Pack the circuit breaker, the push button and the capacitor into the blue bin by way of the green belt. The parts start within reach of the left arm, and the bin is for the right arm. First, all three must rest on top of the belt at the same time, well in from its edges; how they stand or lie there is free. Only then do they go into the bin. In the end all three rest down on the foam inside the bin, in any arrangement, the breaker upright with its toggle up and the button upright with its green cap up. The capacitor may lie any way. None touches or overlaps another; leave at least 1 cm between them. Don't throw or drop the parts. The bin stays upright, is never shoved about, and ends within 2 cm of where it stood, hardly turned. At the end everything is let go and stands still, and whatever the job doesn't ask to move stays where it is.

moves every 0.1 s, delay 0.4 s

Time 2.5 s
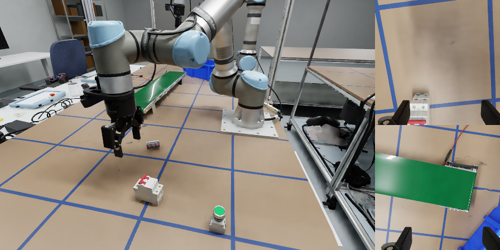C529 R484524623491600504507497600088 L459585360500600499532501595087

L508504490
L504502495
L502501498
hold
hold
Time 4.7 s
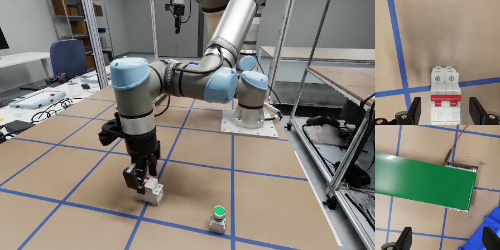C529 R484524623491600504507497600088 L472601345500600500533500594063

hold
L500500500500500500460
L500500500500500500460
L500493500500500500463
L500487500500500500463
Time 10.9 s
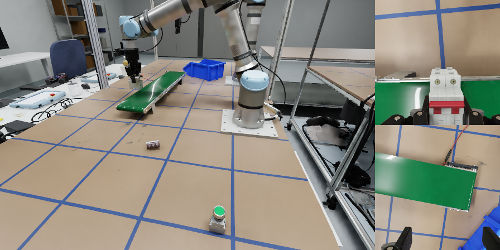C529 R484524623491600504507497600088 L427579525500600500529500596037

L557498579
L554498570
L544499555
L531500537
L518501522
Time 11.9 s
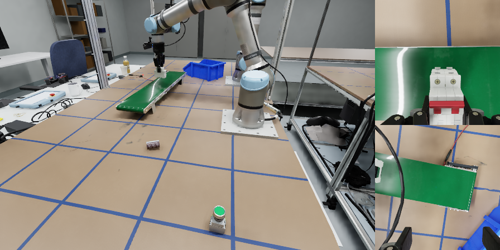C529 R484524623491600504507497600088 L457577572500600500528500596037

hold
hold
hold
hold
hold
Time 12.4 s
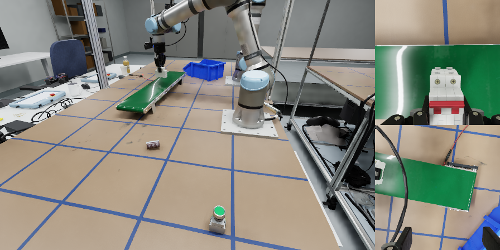C529 R484524623491600504507497600088 L457577573500600500528500596037

hold
L500505500
L500511500
L500517500
L500522499
L500525499
L500522499
L500518499
L500513499
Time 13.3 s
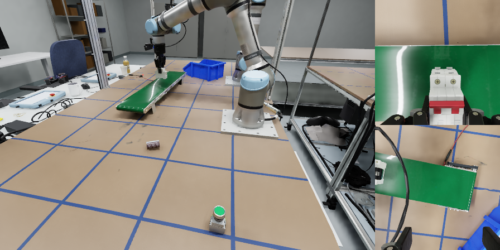C529 R484524623491600504507497600088 L457579573500600500528500596037

L500509499
L501505499499500500527
L501503499499500500527
L501501500499500500527
L501500500500499500527
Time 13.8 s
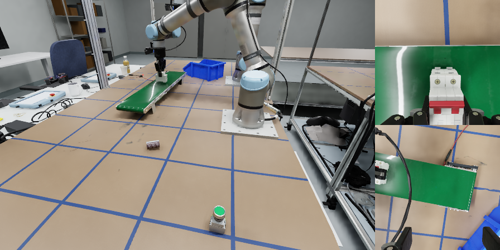C529 R484524623491600504507497600088 L457585573500600500528500596037

L501493500500500500526
L500487500500500500512
L500481500
L500476500
L500478500
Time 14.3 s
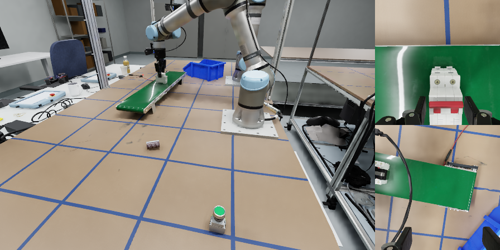C529 R484524623491600504507497600088 L457586573500600500527500596064

L500478500
L500477500
L500476500
L500474500
L500477500
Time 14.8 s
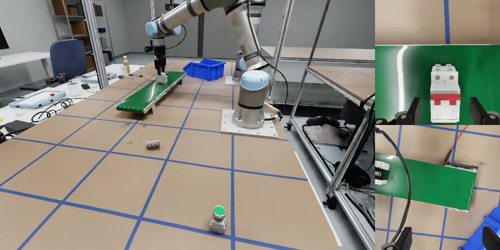C529 R484524623491600504507497600088 L457581573500600499527500596064

L500483500
L500488501
L500493501
L500495501
L500497500
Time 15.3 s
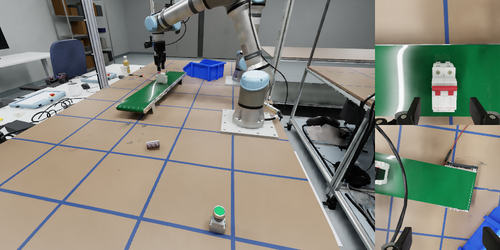C529 R484524623491600504507497600088 L457575573500600499527500596064

L500497500
L500498500
hold
hold
hold
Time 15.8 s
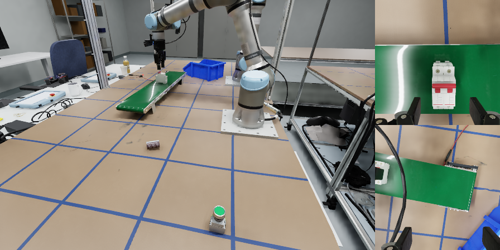C529 R484524623491600504507497600088 L457573573500600499527500596064

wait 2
L497501497
L489502488500498500500
L477503472
L461505452500495500500
L447508429500494500500
L435510406500492500500
L427512382500490500500
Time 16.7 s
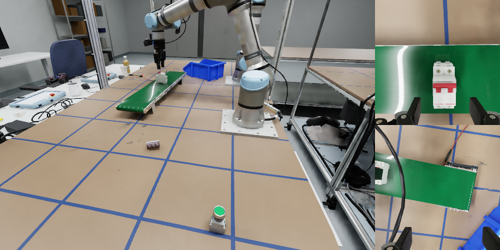C529 R484524623491600504507497600088 L457572572500600500527500596064

L443510403500492500500
L442511385500491500500
L442512365500490500500
L455510388500492500500
L455512363500490500500
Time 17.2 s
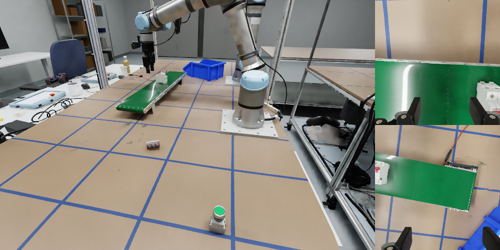C529 R484524623491600504507497600088 L440574550500600500521500598064

L469509397500493500500
L470511368500491500500
L480509398500493500500
L483511365500490500500
L489509395500492500500
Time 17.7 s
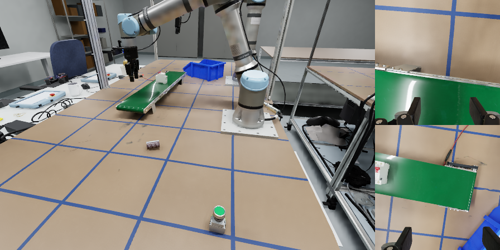C529 R484524623491600504507497600088 L423578511500600500511500599064

L495511361500490500500
L499509392500492500500
L508511358500490499500
L509509390500492499500
L522511358500490499500
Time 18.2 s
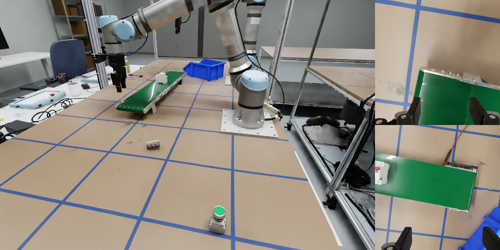C529 R484524623491600504507497600088 L417580479500600500503500600064

L520509391500492500500
L536510361500490500500
L531508394500492500500
L549510367500490500500
L541508399500492500500
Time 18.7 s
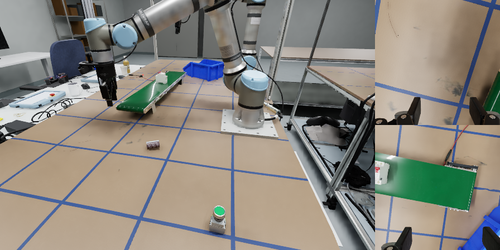C529 R484524623491600504507497600088 L418583442500600500494500600064

L561510374500490500500
L550508405500492500500
L571510384500490500500
L557508413500492500500
L578509395500490500500
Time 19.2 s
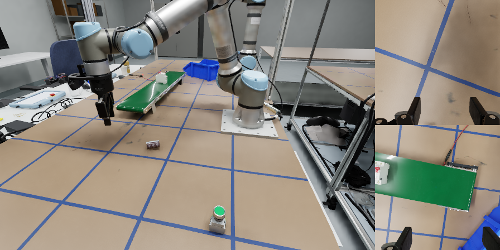C529 R484524623491600504507497600088 L430585402500600500484500599064

L562507421500493500500
L583509407500491500500
L602510400500490500500
L586508419500491500500
L600509417500490500500
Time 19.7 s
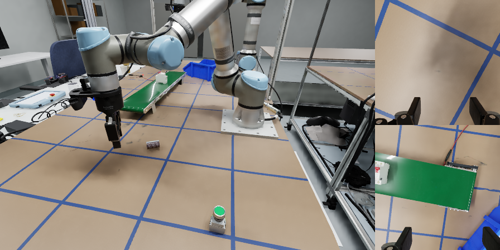C529 R484524623491600504507497600088 L448588371500600500475500597064

L608509422500490500500
L587507440500492500500
L593508443500492500500
L594507449500492500500
L596508453500492500500
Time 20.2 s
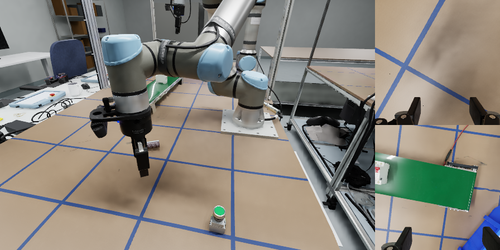C529 R484524623491600504507497600088 L472590347500600500467500594064

L591507460500492500500
L578506469500493500500
L558505478500495500500
L538503487500497500500
L522502493
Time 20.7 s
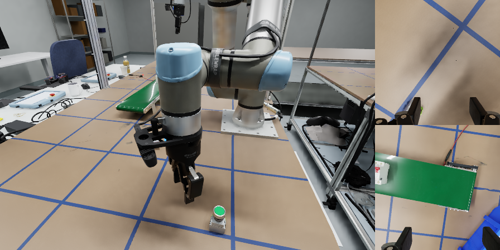C529 R484524623491600504507497600088 L500592329500600500459500591064

L512502497
L506501499
L503501500
L502501500
hold
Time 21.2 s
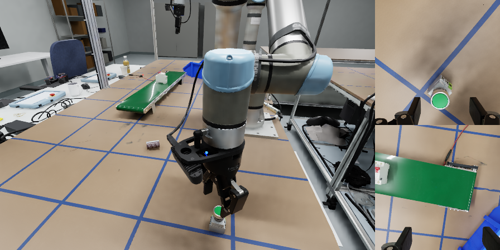C529 R484524623491600504507497600088 L516593323500600499454500589064

hold
hold
hold
L500506500500500500492
L501512500500500500492
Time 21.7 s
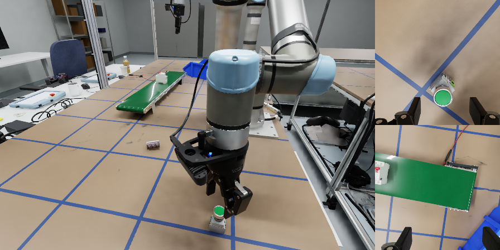C529 R484524623491600504507497600088 L518593322500600499454500589064

L501517500500500500492
L502521501
L503521500
L503521500
L503518500
L502515500
L501513500
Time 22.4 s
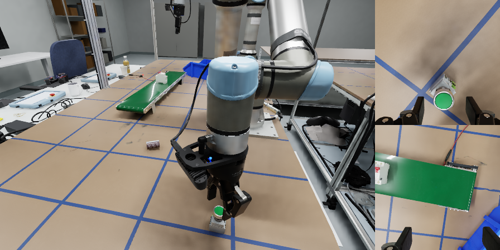C529 R484524623491600504507497600088 L518596322500600499454501589055

L501509500501500500460
L500506500501500500460
L500504501501500500460
L500502500
L500501500500500500460
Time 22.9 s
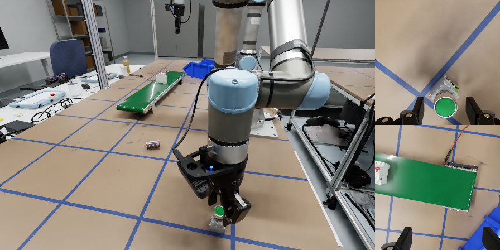C529 R484524623491600504507497600088 L519601322500600499454501589055

L500501500500500500466
L500495500500500500470
L500489500500500500470
L500483500500500500470
L500477499
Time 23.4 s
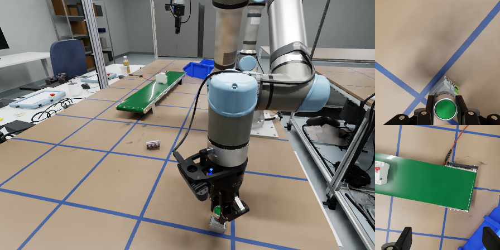C529 R484524623491600504507497600088 L519602322500600500454500589030

L500475499
L500480499
L500485499
L500491499
L500494499
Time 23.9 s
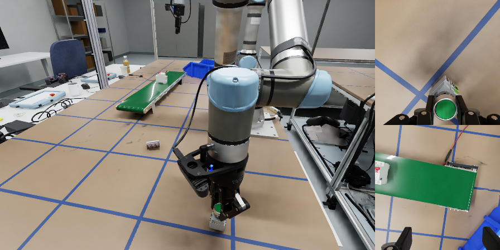C529 R484524623491600504507497600088 L519599323500600500454500589030

L500496499
L500497499
L500498499
hold
hold
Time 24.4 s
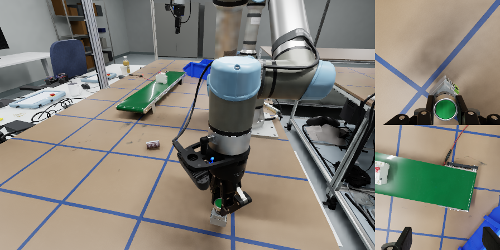C529 R484524623491600504507497600088 L519596323500600500454500589030

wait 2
L496500502
L485499506500501500490
L468498512500503500490
L446496522500505500490
L425494534500507500490
L404493548500508500490
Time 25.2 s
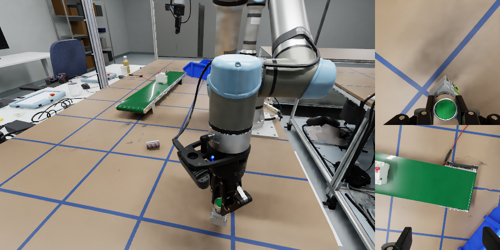C529 R484524623491600504507497600088 L519595322500600500454500589030

L387491564500510500490
L408493555500508500490
L399491569500510500490
L391490587500511500490
L412492573500509500490
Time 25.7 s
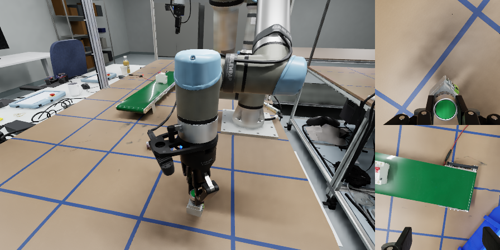C529 R484524623491600504507497600088 L502593330500600500459500591030

L401490595500511500490
L428493573500508500490
L416490598500510499490
L408488626500512499490
L425490607500510499490
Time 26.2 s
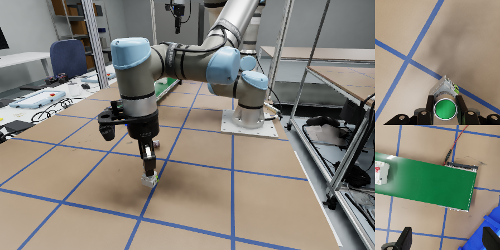C529 R484524623491600504507497600088 L471591351500600500469500595030

L421489635500512500490
L444492603500509500490
L441490631500511500490
L458492601500509500490
L455489634500511500490
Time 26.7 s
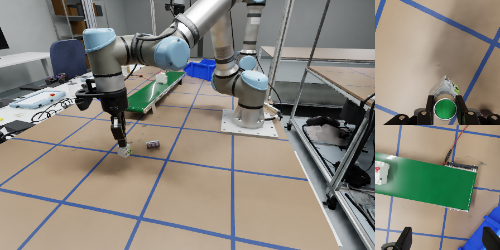C529 R484524623491600504507497600088 L445588381500600499479501598030

L468492604501508500490
L469489637501511500490
L479491607500508500490
L483489638500511500490
L490492607500508500490
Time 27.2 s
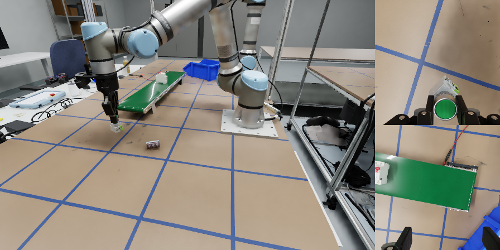C529 R484524623491600504507497600088 L429585416500600499490501599030

L496489636500510500490
L500491605500508500490
L509488632500510500490
L510491601500508500490
L520489625500509500490
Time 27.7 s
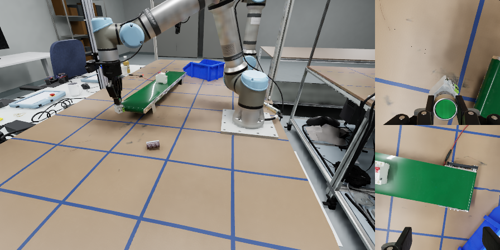C529 R484524623491600504507497600088 L422581456500600500501500600030

L532487641500511500490
L528490616500509500490
L539488626500510500490
L547488625500510500490
L540490598500508500490
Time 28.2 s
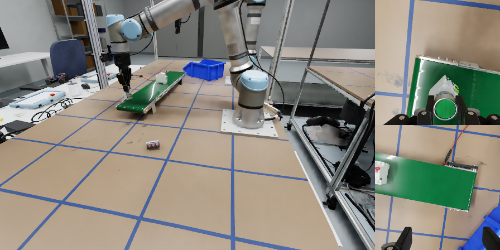C529 R484524623491600504507497600088 L425578492500600500510500599030

L546490599500508500490
L549491592500508500490
L550491587500507500490
L547492576500506500490
L537494557500505500490
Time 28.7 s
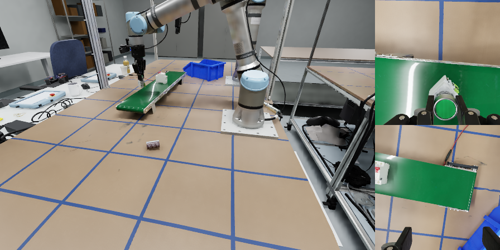C529 R484524623491600504507497600088 L435575524500600500519500598030

L525496537500503500490
L515497522
L508499511
L504499506
L503500503
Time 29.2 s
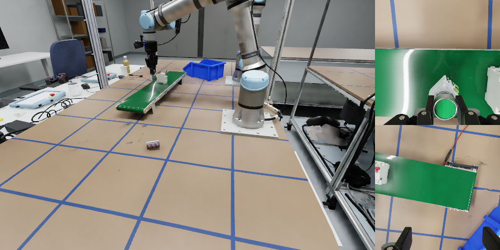C529 R484524623491600504507497600088 L449573548499600500526500597030

L502500502
hold
hold
hold
hold
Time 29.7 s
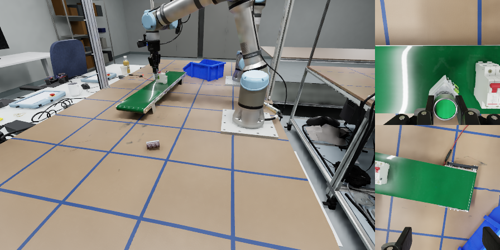C529 R484524623491600504507497600088 L451572552499600500527500596030

hold
L500506499
L500512499
L500518499
L499523499
L499526499
L499527499
L499527499
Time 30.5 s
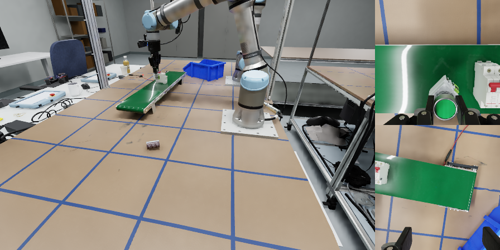C529 R484524623491600504507497600088 L452573553499600500527500596030

L500524499
L500520499
L500516499
L500512499
L500509499
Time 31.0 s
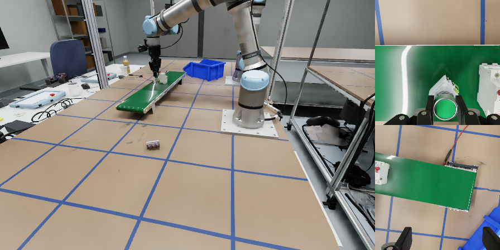C529 R484524623491600504507497600088 L452579552499600500527500596030

L500506500500500499534
L500504500500500499534
L500502500500500499534
L499501499500500500534
L499494499500500500533
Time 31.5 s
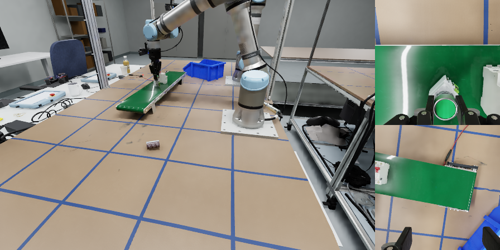C529 R484524623491600504507497600088 L452584552499600500527500596030

L499488499500500500518
L499482500
L499477500
L499475500
L499474500
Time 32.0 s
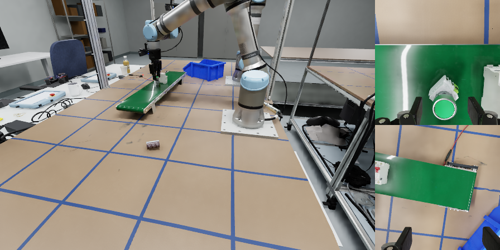C529 R484524623491600504507497600088 L452584552500600500527500596064

L499474500
L499477500
L499483500
L499488500
L499493500
